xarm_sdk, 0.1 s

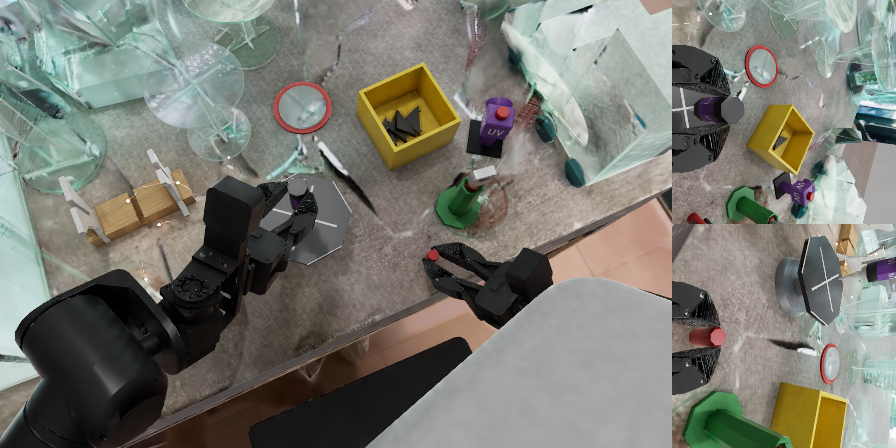R 297 -162 33, 75 36 -56, 44 -90 1, 19. L 423 8 180, 55 -63 -55, -75 -66 0, 27. Camera 171 56 836, 28 -12 -95, -38 -92 0
right.set_servo_cartesian([297.3, -161.6, 33.1, 178.6, -55.9, 27.3])
right.set_gripper_position(172)
left.set_servo_cartesian([422.9, 8.3, 180.4, -180.0, -56.3, -48.8])
left.set_gripper_position(246)

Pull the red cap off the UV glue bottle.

right.set_servo_cartesian([296.1, -161.7, 31.8, 179.1, -55.4, 26.9])
right.set_gripper_position(333)
left.set_servo_cartesian([422.8, 8.4, 180.3, -180.1, -56.3, -48.8])
left.set_gripper_position(0)
